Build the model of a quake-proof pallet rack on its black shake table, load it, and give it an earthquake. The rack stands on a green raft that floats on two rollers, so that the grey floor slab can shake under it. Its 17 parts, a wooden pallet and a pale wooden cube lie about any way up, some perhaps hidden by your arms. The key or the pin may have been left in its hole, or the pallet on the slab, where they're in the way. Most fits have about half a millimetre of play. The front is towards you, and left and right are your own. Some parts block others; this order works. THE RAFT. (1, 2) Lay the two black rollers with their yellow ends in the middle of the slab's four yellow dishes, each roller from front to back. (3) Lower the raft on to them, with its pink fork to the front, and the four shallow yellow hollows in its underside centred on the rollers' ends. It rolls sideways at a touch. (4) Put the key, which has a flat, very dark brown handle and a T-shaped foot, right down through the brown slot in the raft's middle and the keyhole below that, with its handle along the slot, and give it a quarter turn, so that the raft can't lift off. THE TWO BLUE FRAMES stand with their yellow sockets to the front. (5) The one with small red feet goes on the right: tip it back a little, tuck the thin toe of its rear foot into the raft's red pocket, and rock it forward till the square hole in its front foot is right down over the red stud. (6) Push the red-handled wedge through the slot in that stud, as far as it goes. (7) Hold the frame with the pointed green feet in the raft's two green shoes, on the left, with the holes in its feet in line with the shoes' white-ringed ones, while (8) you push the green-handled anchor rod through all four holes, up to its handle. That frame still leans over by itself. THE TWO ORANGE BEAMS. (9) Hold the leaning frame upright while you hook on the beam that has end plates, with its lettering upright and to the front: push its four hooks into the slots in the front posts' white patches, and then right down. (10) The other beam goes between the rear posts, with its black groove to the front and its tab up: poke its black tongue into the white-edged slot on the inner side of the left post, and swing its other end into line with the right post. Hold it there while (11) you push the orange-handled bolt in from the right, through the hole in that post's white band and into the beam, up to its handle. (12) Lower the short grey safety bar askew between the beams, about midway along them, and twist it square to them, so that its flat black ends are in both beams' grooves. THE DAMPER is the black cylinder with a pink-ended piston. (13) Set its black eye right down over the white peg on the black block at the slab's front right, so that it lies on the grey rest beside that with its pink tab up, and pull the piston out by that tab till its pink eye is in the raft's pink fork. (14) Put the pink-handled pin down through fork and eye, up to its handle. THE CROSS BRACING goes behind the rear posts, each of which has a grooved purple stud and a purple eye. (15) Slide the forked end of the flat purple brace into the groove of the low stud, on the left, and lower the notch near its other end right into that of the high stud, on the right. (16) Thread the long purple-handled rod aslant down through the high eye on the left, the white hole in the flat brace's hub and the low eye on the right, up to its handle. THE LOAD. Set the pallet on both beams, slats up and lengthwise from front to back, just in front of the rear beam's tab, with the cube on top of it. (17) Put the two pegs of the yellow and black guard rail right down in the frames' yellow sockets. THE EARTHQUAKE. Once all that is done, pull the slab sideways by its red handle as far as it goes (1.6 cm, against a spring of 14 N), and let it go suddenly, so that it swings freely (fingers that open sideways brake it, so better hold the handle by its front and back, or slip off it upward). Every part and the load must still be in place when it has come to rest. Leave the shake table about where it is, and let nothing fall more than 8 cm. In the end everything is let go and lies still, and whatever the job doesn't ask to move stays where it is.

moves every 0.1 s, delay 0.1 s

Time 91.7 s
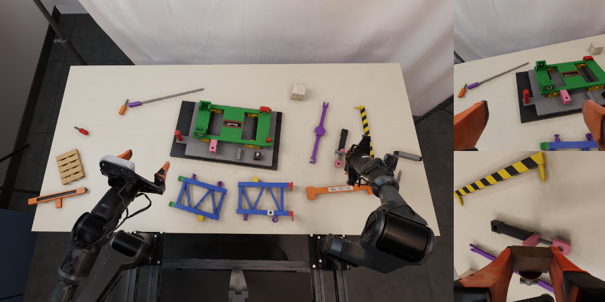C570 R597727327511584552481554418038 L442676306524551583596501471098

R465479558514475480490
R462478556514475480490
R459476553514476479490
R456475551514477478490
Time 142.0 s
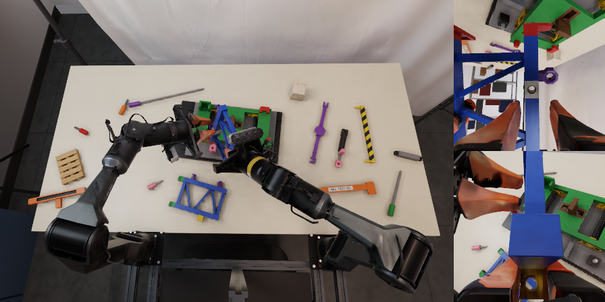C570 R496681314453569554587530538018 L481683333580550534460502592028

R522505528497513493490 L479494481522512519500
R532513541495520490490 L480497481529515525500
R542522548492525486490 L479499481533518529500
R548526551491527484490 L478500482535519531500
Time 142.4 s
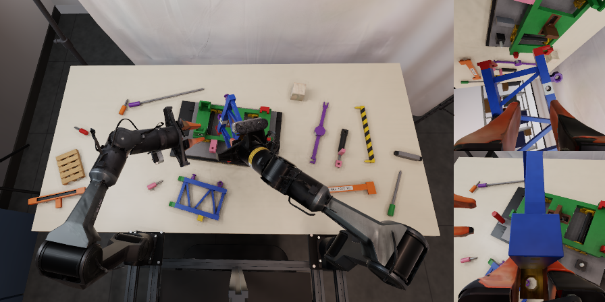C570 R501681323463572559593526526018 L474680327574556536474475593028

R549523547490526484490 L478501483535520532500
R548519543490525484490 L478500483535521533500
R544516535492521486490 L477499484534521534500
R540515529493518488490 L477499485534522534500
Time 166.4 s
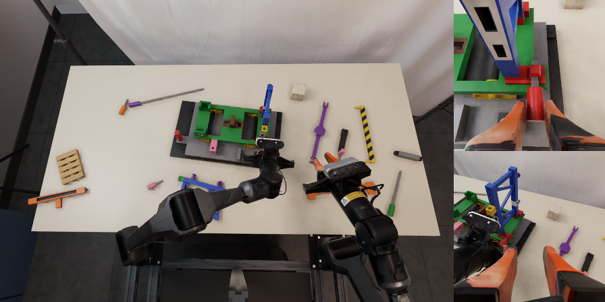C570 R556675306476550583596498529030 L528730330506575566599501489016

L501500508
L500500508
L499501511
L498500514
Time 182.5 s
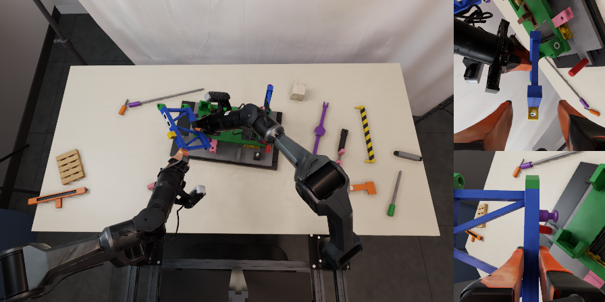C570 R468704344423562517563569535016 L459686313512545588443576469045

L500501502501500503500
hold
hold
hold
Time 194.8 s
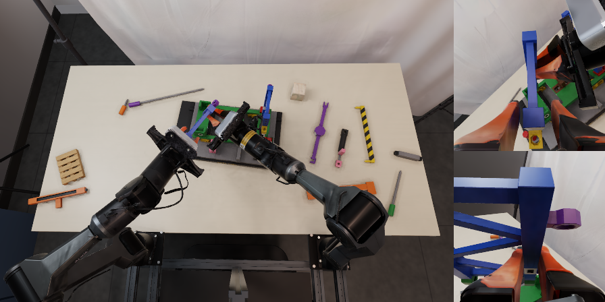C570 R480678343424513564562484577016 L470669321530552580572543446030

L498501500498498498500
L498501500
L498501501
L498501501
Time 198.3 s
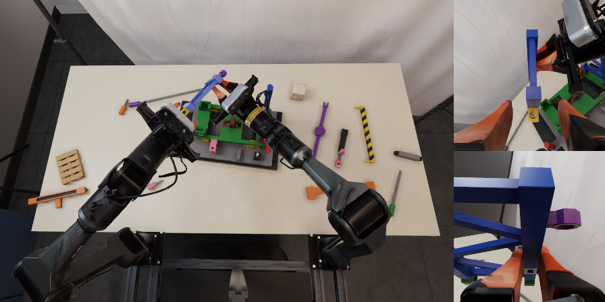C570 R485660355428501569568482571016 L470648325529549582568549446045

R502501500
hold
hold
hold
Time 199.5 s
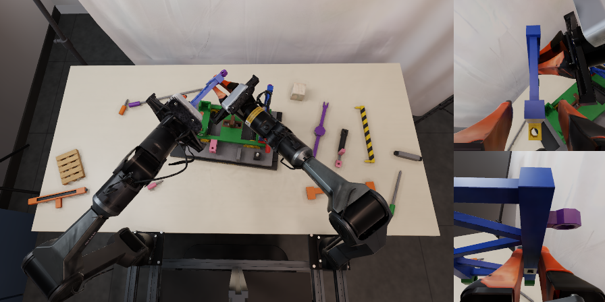C570 R485660356429502570569483571016 L472652333528549583568550447045

hold
hold
L500501499500500499460
L500501499500500499460
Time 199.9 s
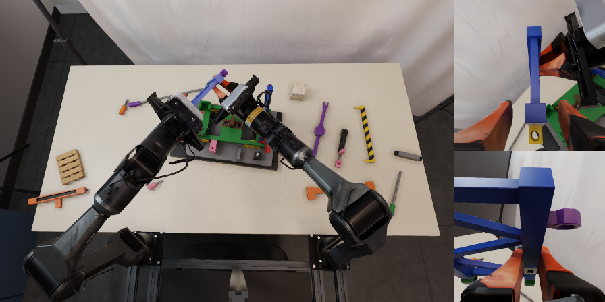C570 R485660356429502570569483571016 L473652334529548583568550447038

L500501499499500499469
L500502499499500500483
L499501499499500500483
L499501500500500500483
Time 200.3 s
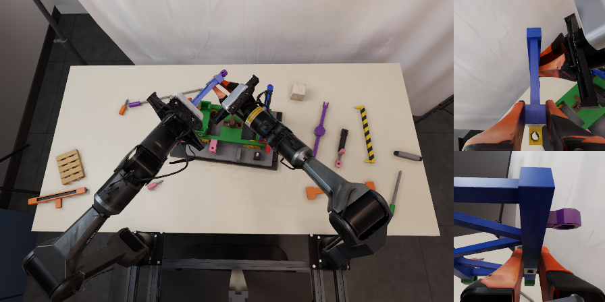C570 R485660356429503570569483571016 L473652334529548583568550447018

hold
hold
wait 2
R500500500500500501514
R500500500500500501514
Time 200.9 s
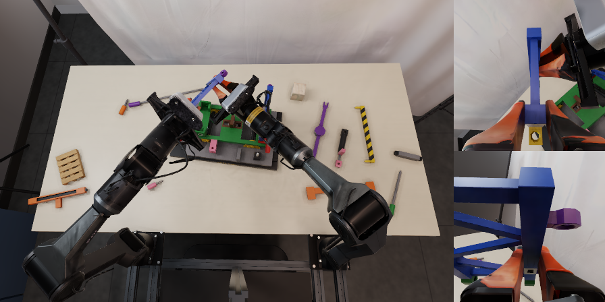C570 R485660356429503570569483571017 L473652334529548583568550447018

R500500500500500501511
L500498500
R498501499 L500498500
R498501499
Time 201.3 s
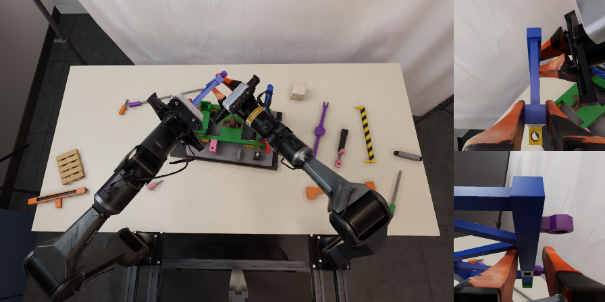C570 R486660356429502570569484570029 L473653334529549582568550447018

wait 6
R505504495500499499500
R510507490
R516507483499500498500
R523507480
R534509477493504497500
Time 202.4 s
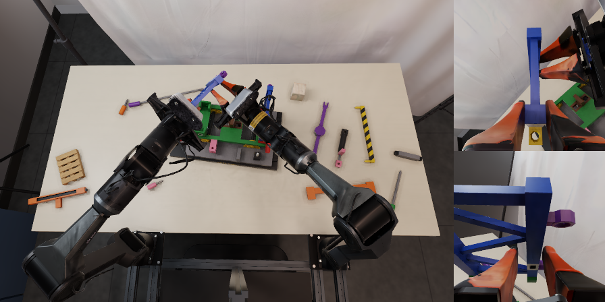C570 R487660352428501569568484572029 L473653334529549583568550447018

R542511474489507497500
R548515469484511494500 L497503504497496499490
R550520466481513490500 L494508509495492497490
R554526466481515486500 L494515517491487493490
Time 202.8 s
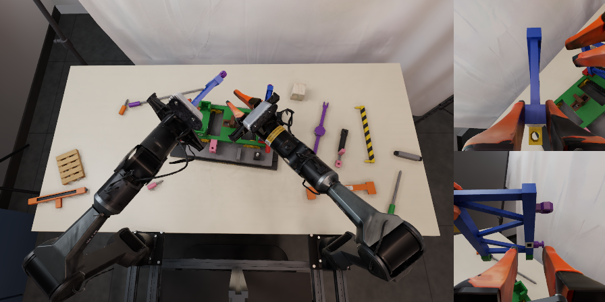C570 R498659342430505572571487570029 L473653334529549582569549447018

R557530467482515483500 L494521523489483490490
R562533469484515481500 L496530527485479486490
R566534470485515481500 L498537528482476484490
R569534472486516483500 L496535527482474483490
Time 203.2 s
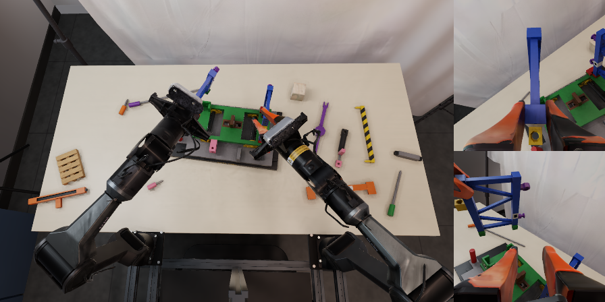C570 R517662329445526579580488559029 L471662341519559579584533456018

R571533472486517485500 L494531525483473482490
R568533471486518489500 L493525521486475483490
R565533469485517493500 L492521518489477485490
R556531469484516498500 L494522512494485491490
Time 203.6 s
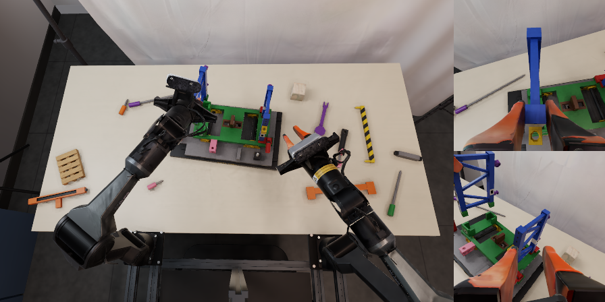C570 R538668320462540584587483547029 L470672349508570571597510479018

R547529469484515501500 L496524508498492496490
R533526471486512504500 L499522503499498498490
R526525473487510505500 L501520502
R519517480491507504500 L501511501
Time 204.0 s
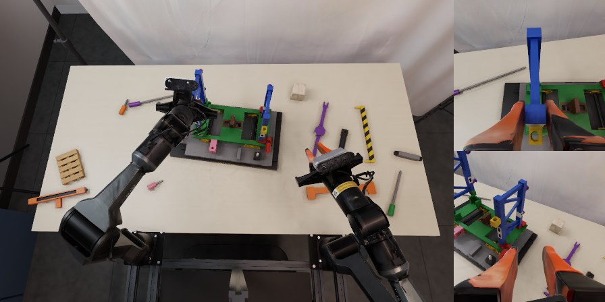C570 R551672311473547584593492535029 L469680350506573568599503488018

R513509485494505504500 L501505502
R508508491495503501500 L500501502
R505511494495502499500
R504512496494501498500
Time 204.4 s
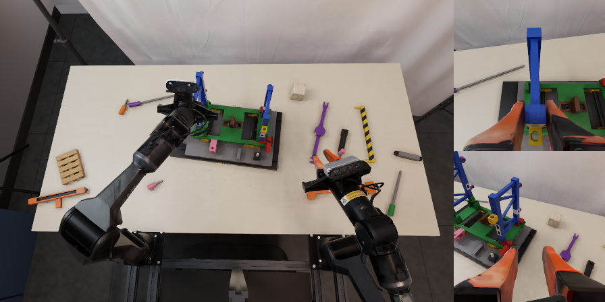C570 R555672307474546585595498530029 L469681350506573568599502488018

R504512496494501498500
R503512496494501498500
R503512496495501498500
R503509497496501499500
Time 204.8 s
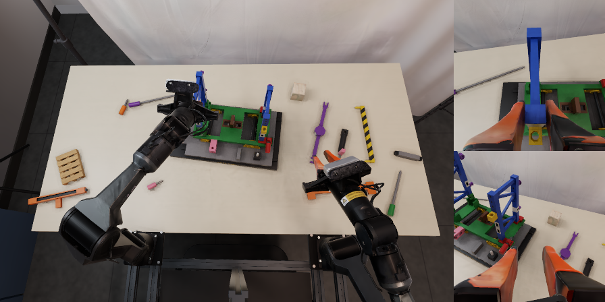C570 R555673306475548584596498530029 L469681351506572569599503488018

R502507498497501499500
R501505499
R500503500
hold
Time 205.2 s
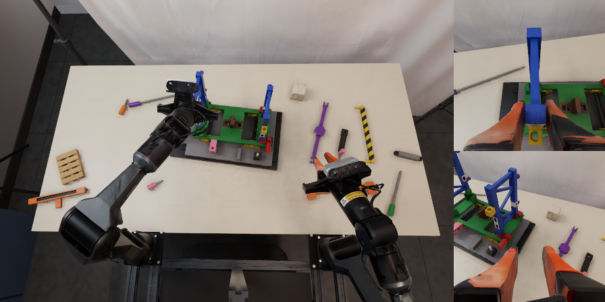C570 R556674306476550583596498529029 L469682351506572569599503488018

hold
hold
hold
R507508502497502498517
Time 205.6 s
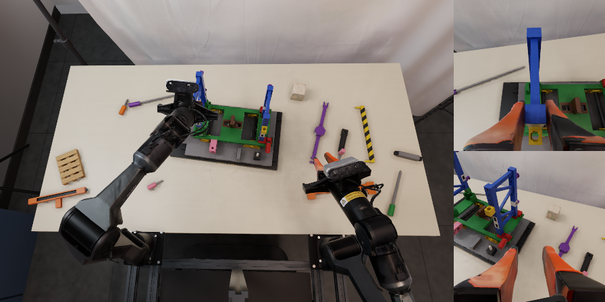C570 R556675306476550583596498529029 L469682351506572569599503488018

R513515503494505497517
R526527502490510496509
R535535500487514495500
R545542496483517495500
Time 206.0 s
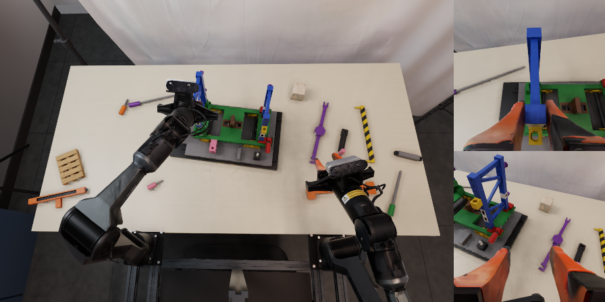C570 R561680307485556581598496521045 L469682351506572569599503488018

R549546493481518495500
R550548490479518497500
R549548487478517498500
R549546484478516499500
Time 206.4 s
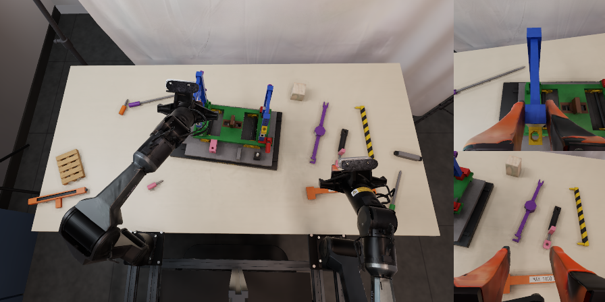C570 R578695304505573568600493500046 L469682351506572569599503488018

R548545482478515500500
R550542482480513502500
R552539482482513503500
R554536480484511504500
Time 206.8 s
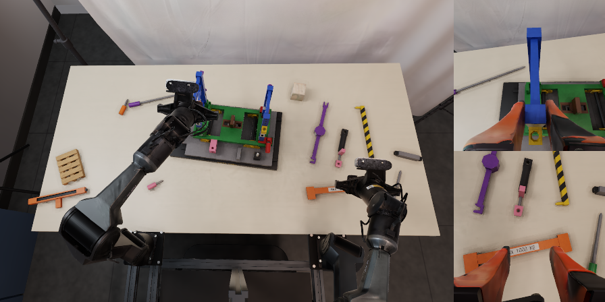C570 R595709299515588546598491484046 L469682351506572569599503488018

R555532480486511504500
R557530478489510504500
R558528477492510504500
R555526475494509503500
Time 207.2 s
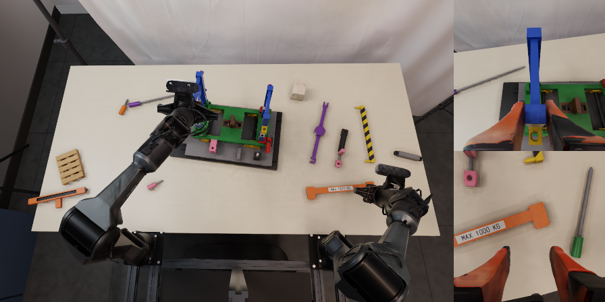C570 R612722290513596526596495472046 L469682351506572569599503488018

R551523476497509502500
R543519479499508501500
R538516482500507500500
R525512488501505500500
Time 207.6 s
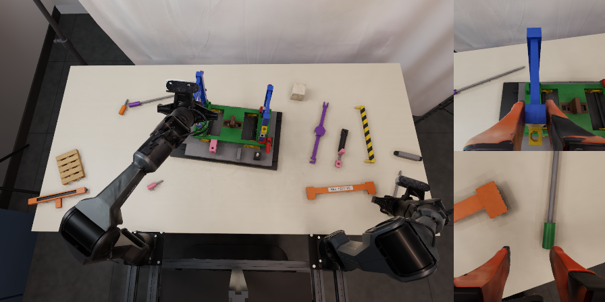C570 R626731281510598519593497463046 L469682351506572569599503488018

R515510491501504500500
R508505496
R506502499
R504500501
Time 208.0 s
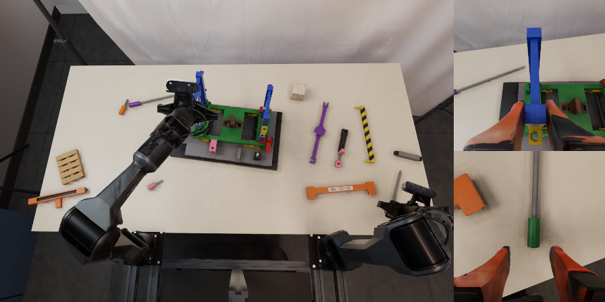C570 R630734278510598518591498460046 L469682351506572569599503488018

R504500501
R504500501
R504500501
R503500501
R502499500
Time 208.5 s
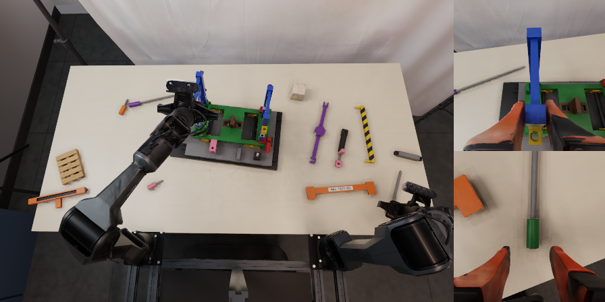C570 R630735278510598518591498459046 L469682351506572569599503488018

hold
hold
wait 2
R499508502500499501500
R497517503500499502500
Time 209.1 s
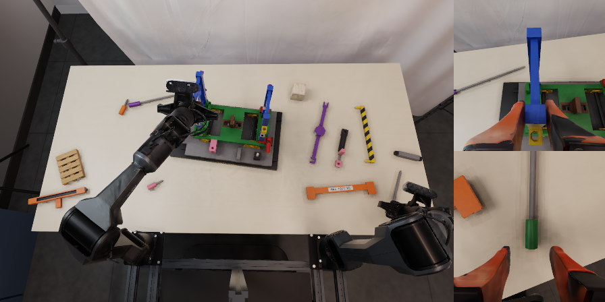C570 R630735278511598519591498459046 L469682351506572569599503488018

R498524505
R498526505
R501522504
R504517503500500500500
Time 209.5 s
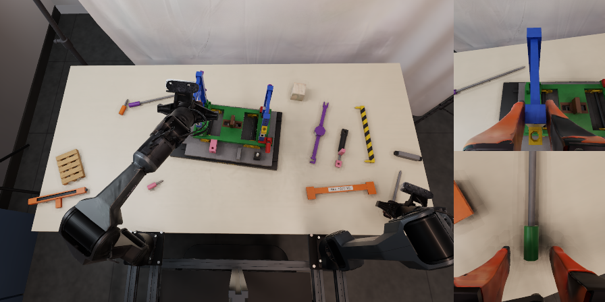C570 R632741279510598519591499458046 L469682351506572569599503488018

R502510502
R501505502
R499502501
R498501501
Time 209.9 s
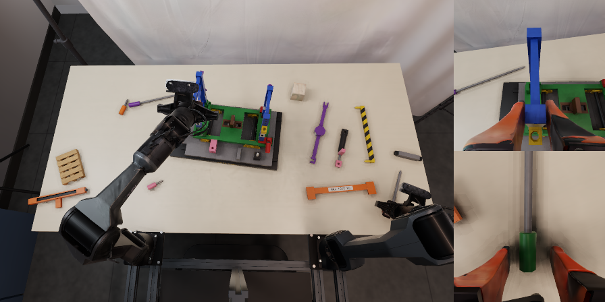C570 R633744280510598519591499458046 L469682351506572569599503488018

R498501501500499500460
R498501501500499500460
R498501501499499500470
R498501500499500500485
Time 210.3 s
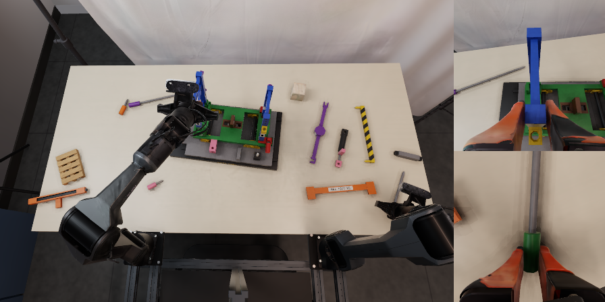C570 R633744280510597520591499458017 L469682351506572569599503488018

R498501500499500500485
R498501499500500501485
R498501499
R498501499
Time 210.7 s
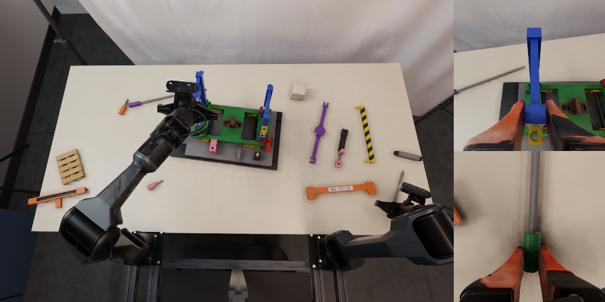C570 R633744280511598519591498458017 L469682351506572569599503488018

R498501500
R498501500
R498501500
R498501499
hold
R498501500
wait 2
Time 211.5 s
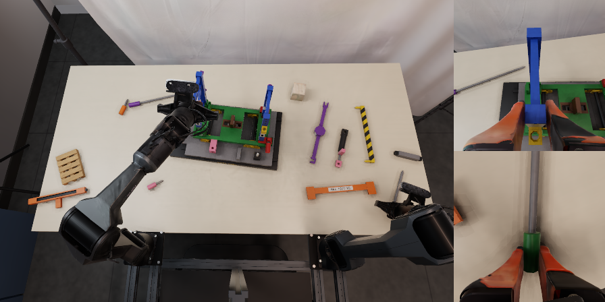C570 R633744280511598519591498459017 L469682351506572569599503488018

R500491500500500500490
R502481501500499499490
R502469501
R505459502
R498452511500500496490
R490449518500500496490
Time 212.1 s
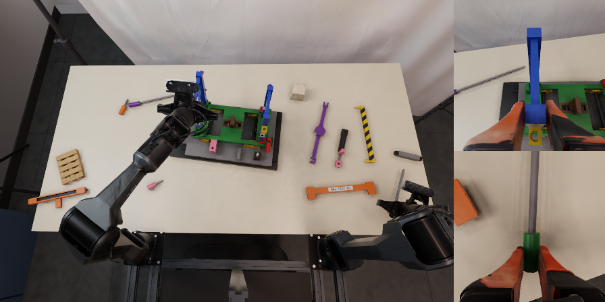C570 R631737280509598519592500460017 L469682351506572569599503488018

R477448527501500495490
R470448532502500495490
R464449534504500494490
R461450534505501493490
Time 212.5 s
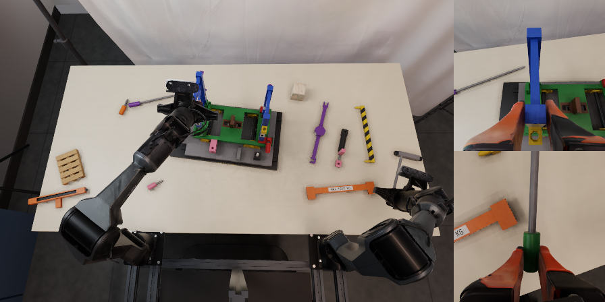C570 R622723289510598520592498462016 L469682351506572569599503488018

R458452532507501493490
R457453531509500494490
R454453528511500495490
R452454527513499496490
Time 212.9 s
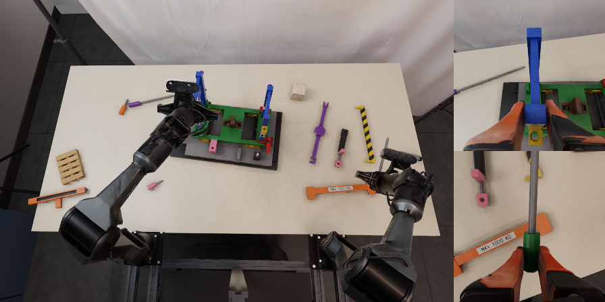C570 R605710299513596525593496464016 L469682351506572569599503488018

R450454524514499498490
R449455523515499499490
R447456521516499502490
R446457520517499504490
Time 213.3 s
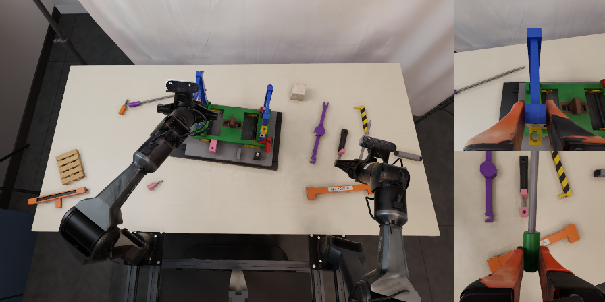C570 R587699306513593536595500468016 L469682351506572569599503488018

R443460519515498506490
R441462518514497508490
R438463518514497510490
R434464518513496512490
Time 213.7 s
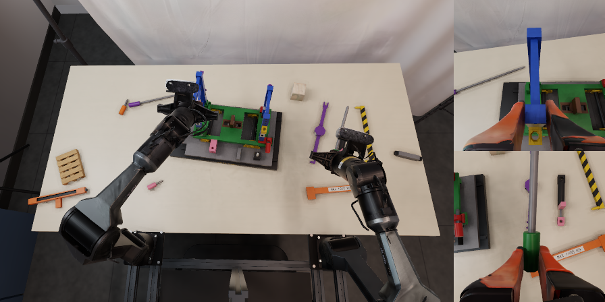C570 R567690312504588547596510473016 L469682351506572569599503488018

R431469516511496513490
R429473514509495514490
R426478511507495514490
R424480509506495514490
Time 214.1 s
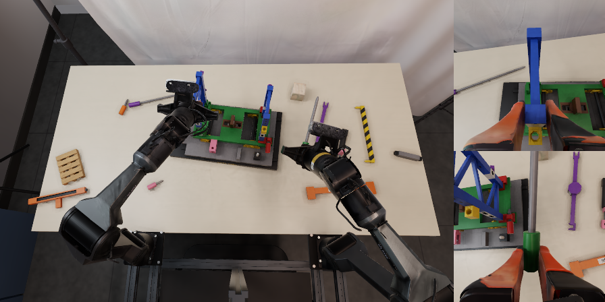C570 R544684314490584553595524480016 L469682351506572569599503488018

R422486505504495513490
R422491503502495512490
R422497499501495511490
R422502497500496510490
